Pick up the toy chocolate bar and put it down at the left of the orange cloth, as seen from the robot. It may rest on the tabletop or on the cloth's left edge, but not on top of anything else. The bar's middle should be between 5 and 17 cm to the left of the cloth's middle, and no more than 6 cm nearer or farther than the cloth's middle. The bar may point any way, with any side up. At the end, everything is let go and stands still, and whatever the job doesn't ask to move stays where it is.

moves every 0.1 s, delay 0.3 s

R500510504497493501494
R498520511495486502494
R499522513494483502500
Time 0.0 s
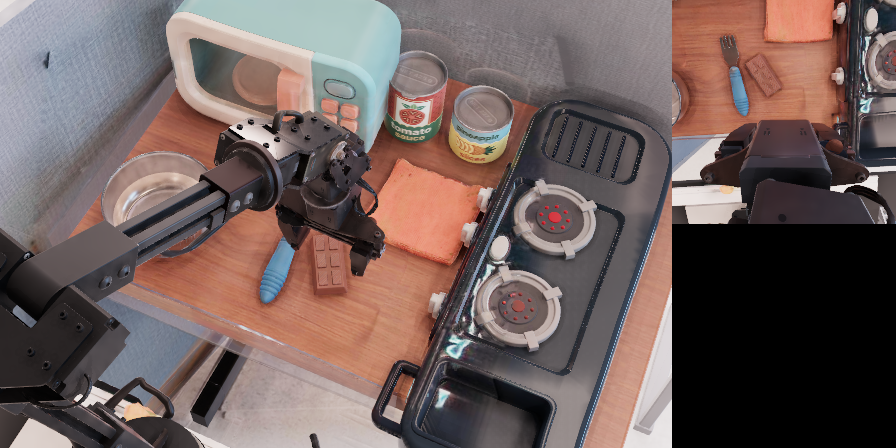C557 R500682363505600507411501546051

R498520512494482502500
R498517512494482502500
R498517512494481502500
R499517512494481502500
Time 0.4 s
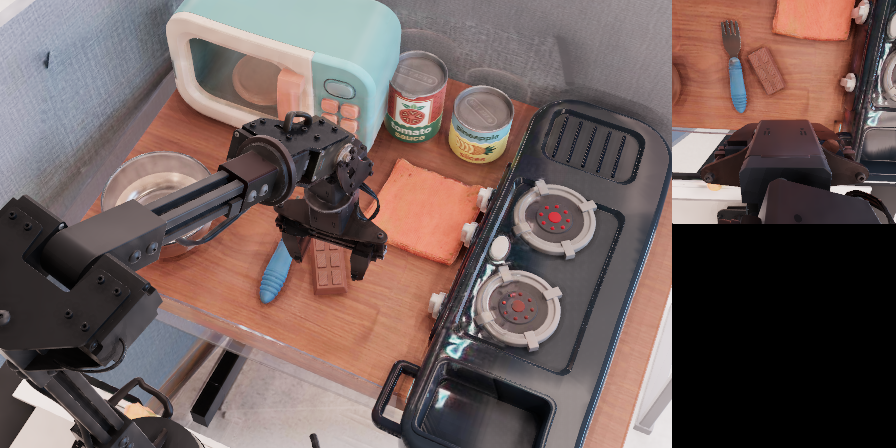C557 R500689365502600500405502533046

R498517512495483502500
R498511510497489502500
R498510509498493501500
R499510509499494501500
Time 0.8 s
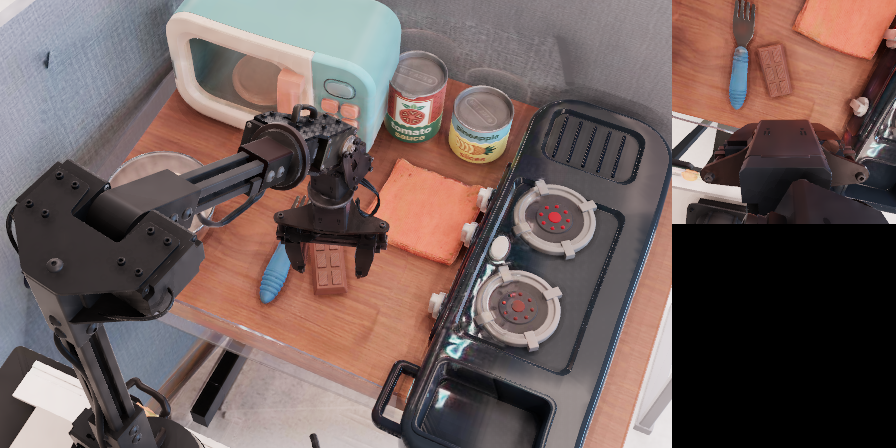C557 R500695368501600491400501509046

R499510509500493501500
R498508508500494501500
R498507508499495500500
R498507508500495500500
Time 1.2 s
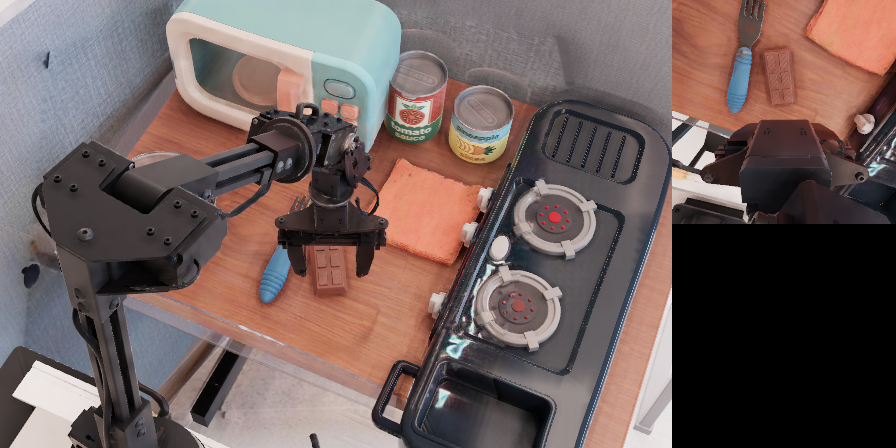C557 R500700369500599487400500501046

R498508508500495501500
R499507507500496501500
R498504506500497500500
R498501506501497500500
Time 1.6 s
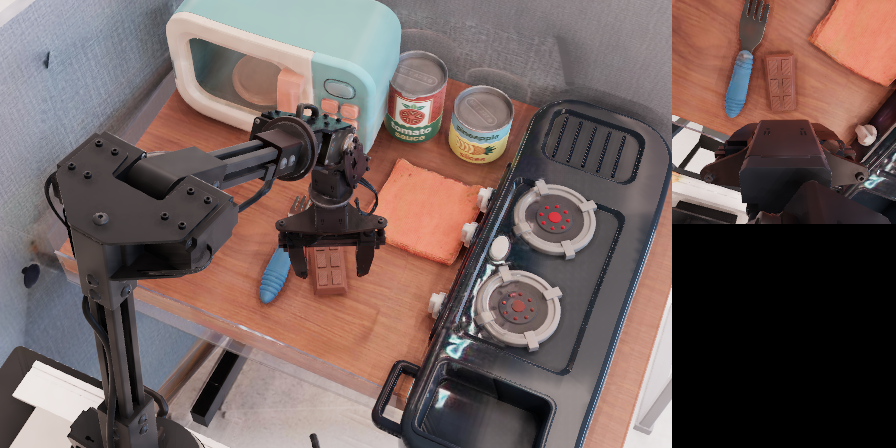C557 R500702371501599486400500496046

R498500506
R498500505
R498500505
R498500505
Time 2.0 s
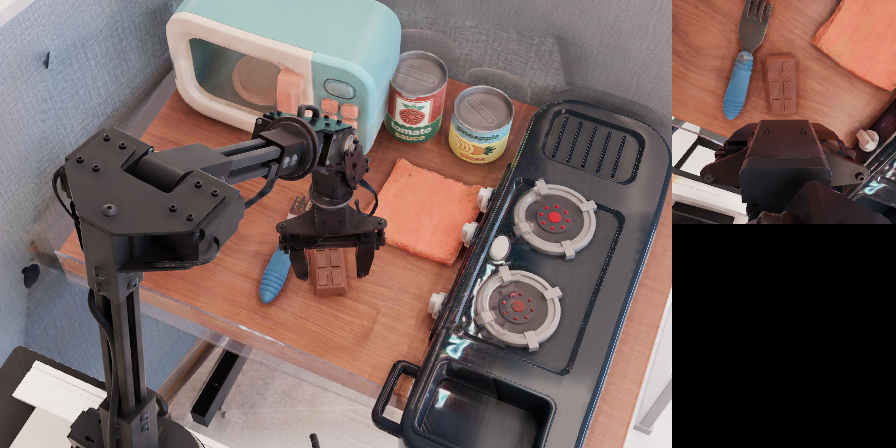C557 R500704371501599485400500495046

R498501503
R499501502
hold
hold
hold
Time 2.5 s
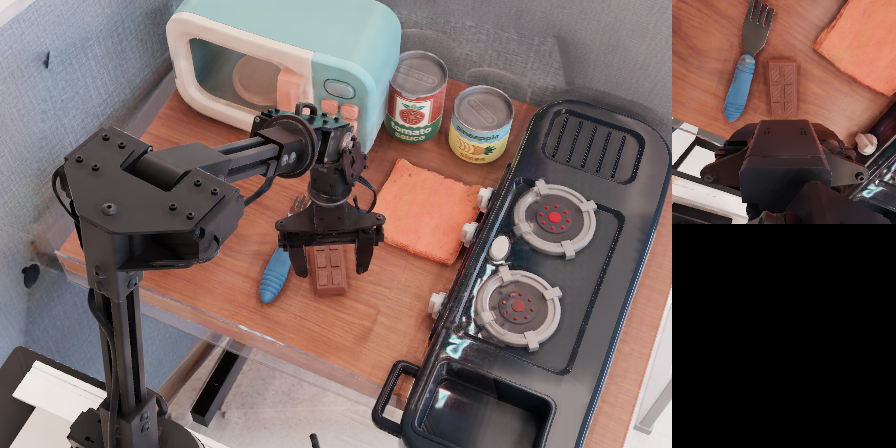C557 R500704372501599485400500493046

hold
R500512499500501500500
R499525497499502501500
R498526495498501502500
R499521494
R500514496
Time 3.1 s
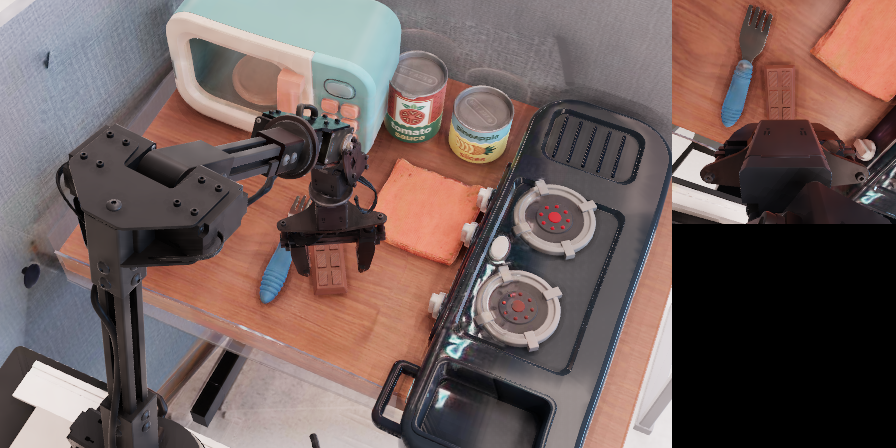C557 R500706373502599487400501492046

R499511496
R500506496499502500460
R499503496499502500460
R500501497499502500467
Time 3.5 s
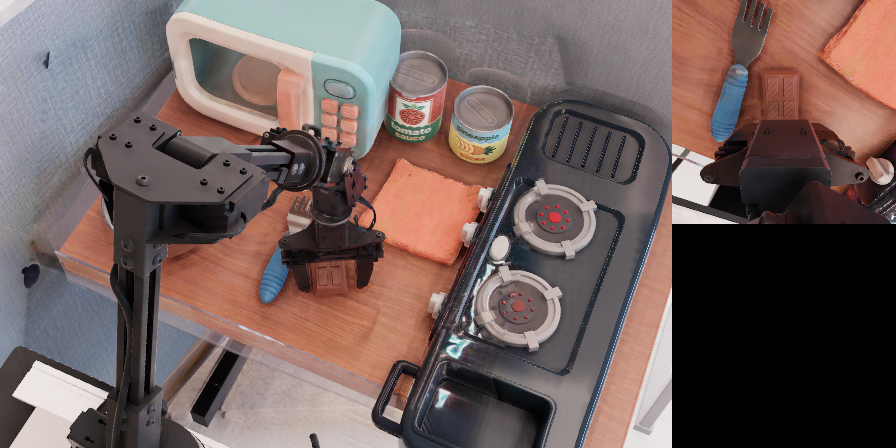C557 R500713373501599487400500491046

R500501497499501500470
R500501497499501500470
R500501497499501500470
R500492498
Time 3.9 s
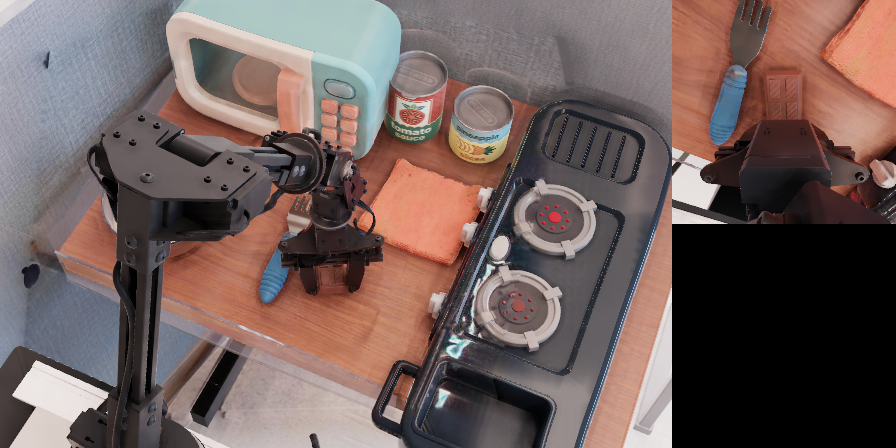C557 R500714373501599487400500492030

R500482500
R500468506
R500458512
R501471512
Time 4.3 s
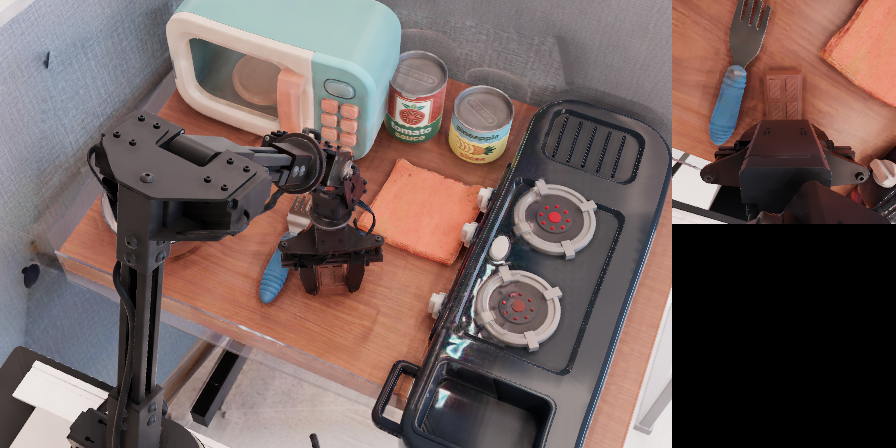C557 R500713372501599486400500493030

R499488506
R498497500
R499498500
R499498500
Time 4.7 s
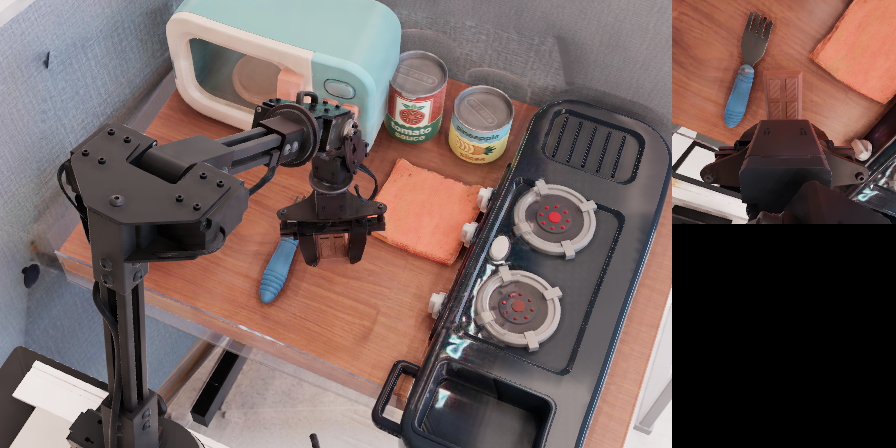C557 R500703375501599485400500493030

R498498500
R499498500
hold
hold
hold
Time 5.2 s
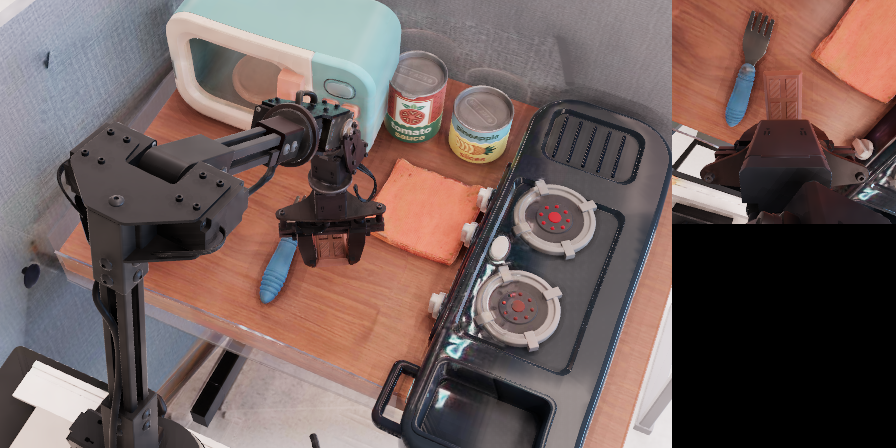C557 R500703374501599484400500492030

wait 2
R501501508501508503490
R502503517501515505490
R503505519502518506490
R502508514500518507490
R502509511500519507490
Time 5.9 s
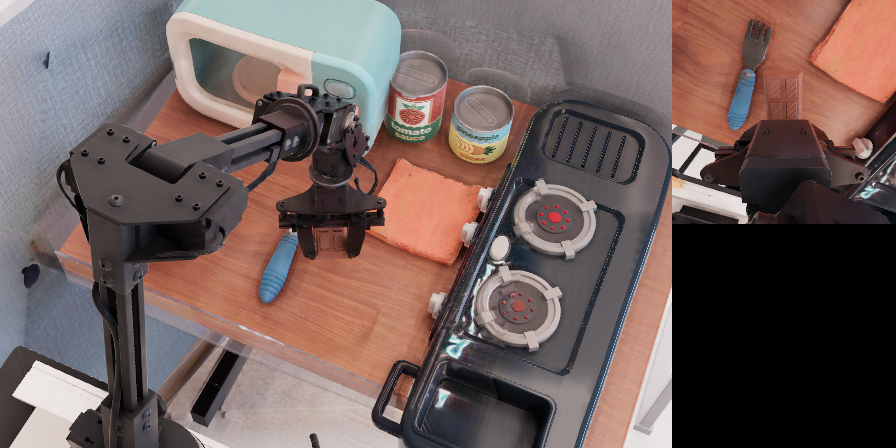C557 R500701377499599486400499499030

R504510511501519506490
R504513510500519507490
R503515509500519507490
R503518506500514505490
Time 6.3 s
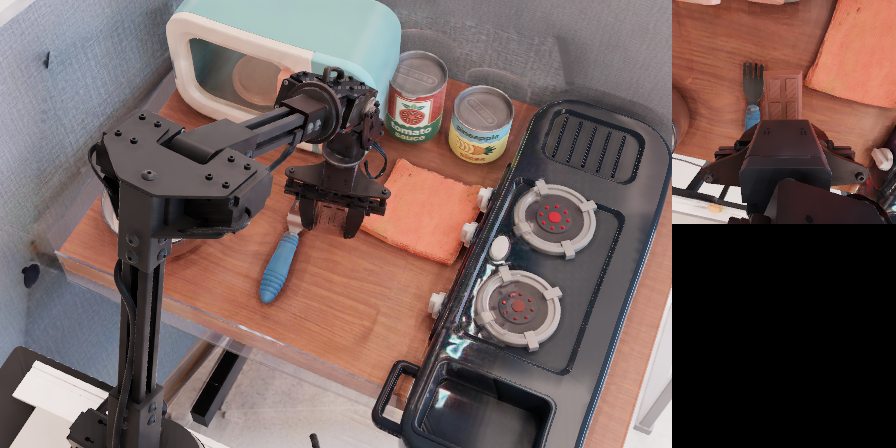C557 R499703384487599490403490524030

R503519505500507503490
R504517503500504501490
R503515502
R503509501501502499514
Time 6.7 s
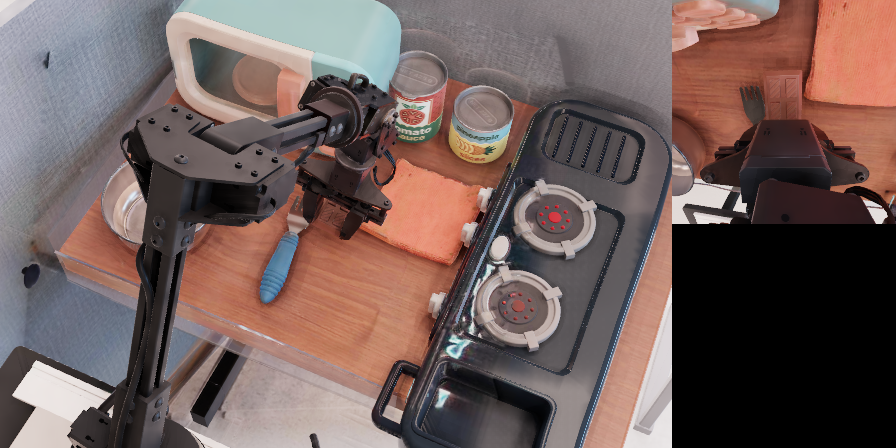C557 R499708387477597493411483543030

R503505500501501499511
R503503500501501500509
R503502500
R502503500
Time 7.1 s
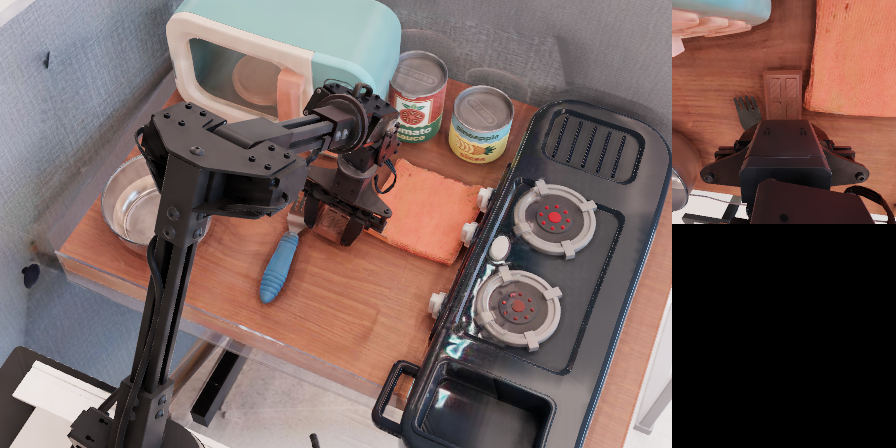C557 R500712388477597493412482545035

R503503500
R502495500
R501485500
R500474499
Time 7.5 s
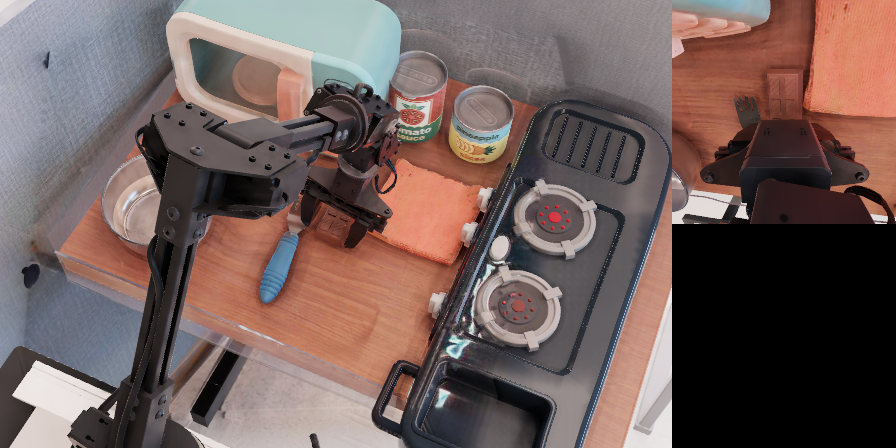C557 R500712388477597493413482545040

R500466498
R499460496
R498458494
R499472496
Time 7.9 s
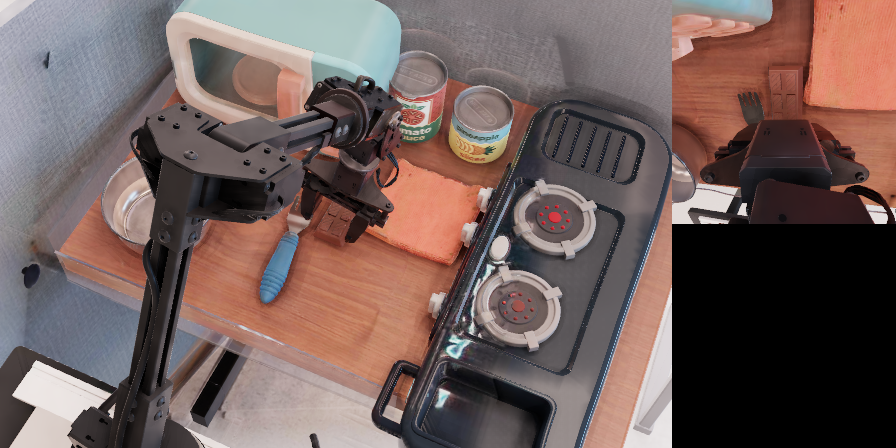C557 R500707388476597493413481546040

R500488498
R500497498
R500499498
R500500497
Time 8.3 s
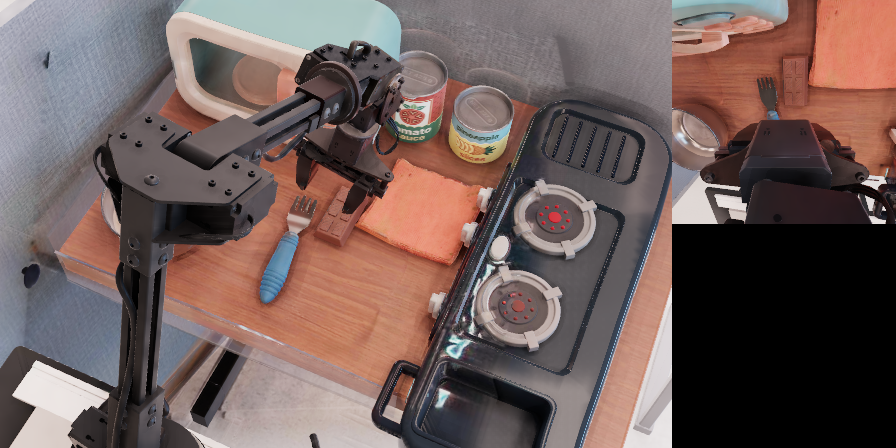C557 R499695388476597496413480546040

R500500497
hold
hold
hold
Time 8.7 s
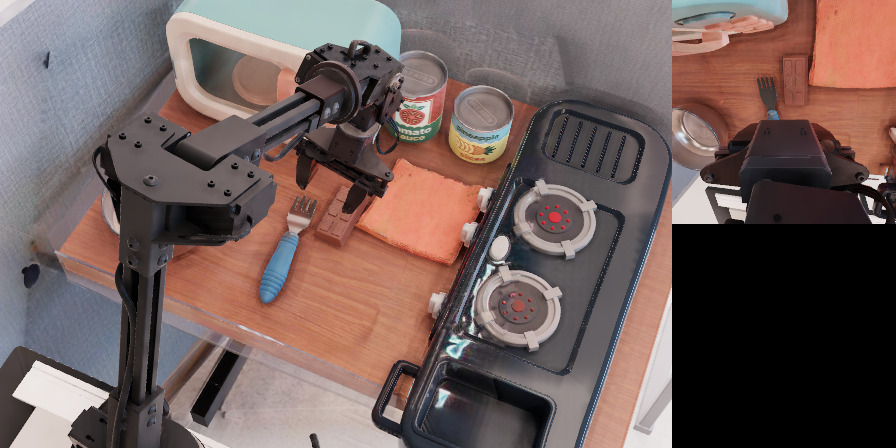C557 R499695387476597496413480546040

hold
hold
hold
hold
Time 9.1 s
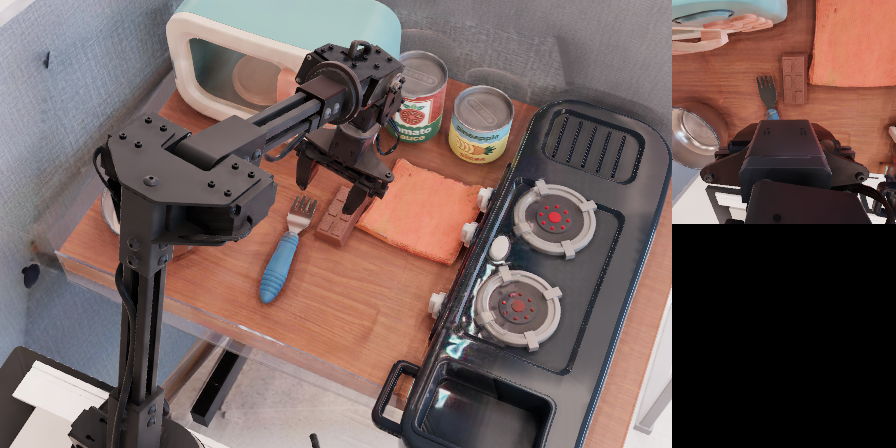C557 R499695387475597495413480546040

hold
hold
hold
hold
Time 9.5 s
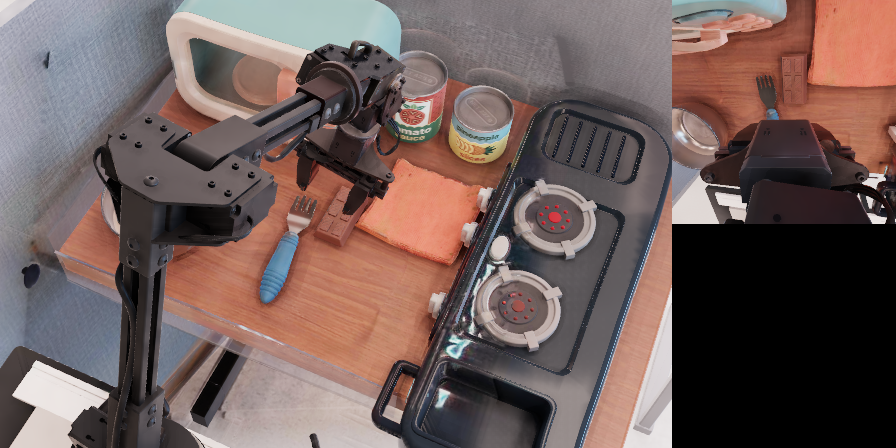C557 R499695387476597495413480546040

hold
hold
hold
hold
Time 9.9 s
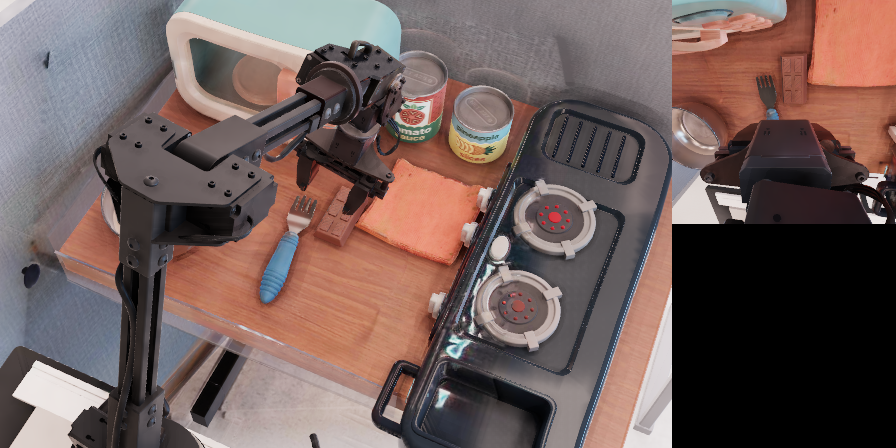C557 R499695387475597495413480546040

done
